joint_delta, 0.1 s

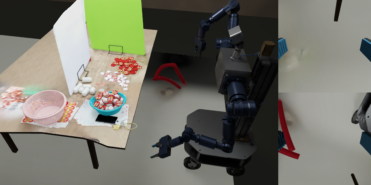R joints 85 54 69 123 135 -47 -13, 258 -551 118, -1 1 -100, -34 94 1, 91. L joints -77 -91 105 -102 20 45 -22, 567 424 -198, 73 2 -69, 2 -100 -1, 92. Torso joints 417. Base. Head 0 34. Camera 501 1426 1266, 13 -74 -66, -99 -17 0

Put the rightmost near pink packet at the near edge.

L500500500500500500500499 B509497509
